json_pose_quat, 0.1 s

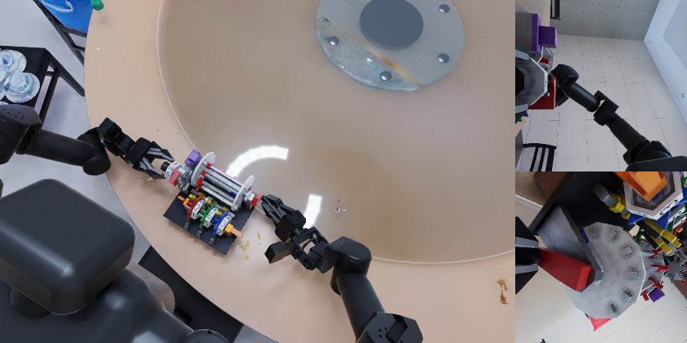R 347 -147 95, 33 91 -26, 63 0 77, 18. L 268 141 176, 0 -97 26, -100 0 1, 42. Camera 162 -221 1010, 26 16 -95, 52 -85 0
{"right": {"position": [0.347, -0.147, 0.095], "rotation": [0.090, -0.376, -0.700, -0.600], "gripper": 0.018}, "left": {"position": [0.268, 0.141, 0.176], "rotation": [0.562, 0.432, -0.428, 0.560], "gripper": 0.042}}

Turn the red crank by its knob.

{"right": {"position": [0.338, -0.147, 0.090], "rotation": [0.090, -0.377, -0.700, -0.599], "gripper": 0.000}, "left": {"position": [0.267, 0.141, 0.176]}}
